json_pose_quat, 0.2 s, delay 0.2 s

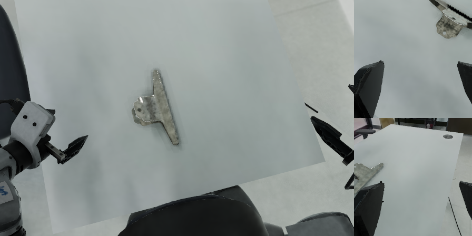R 169 -279 200, 89 38 -26, 39 -92 -2, 80. L 283 172 106, 44 -60 -67, -79 -61 3, 78. Camera 103 8 722, 22 -6 -97, -28 -96 0
{"right": {"position": [0.169, -0.279, 0.200], "rotation": [0.130, -0.779, -0.153, -0.593], "gripper": 0.080}, "left": {"position": [0.283, 0.172, 0.106], "rotation": [0.192, 0.824, -0.395, 0.358], "gripper": 0.078}}

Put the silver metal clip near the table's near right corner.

{"left": {"position": [0.282, 0.174, 0.107], "rotation": [0.193, 0.825, -0.389, 0.360], "gripper": 0.080}}
